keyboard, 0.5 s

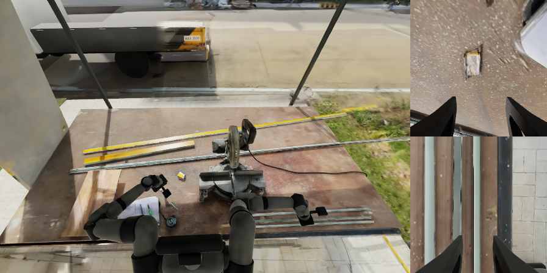R 562 1076 345, 48 88 1, 3 0 -100, 25. L -321 1096 568, -20 95 22, -72 1 -69, 43. Camera 1187, -1 73 68, 100 1 0

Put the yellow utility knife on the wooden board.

L> d1 f12 w10 i2 q1 j2
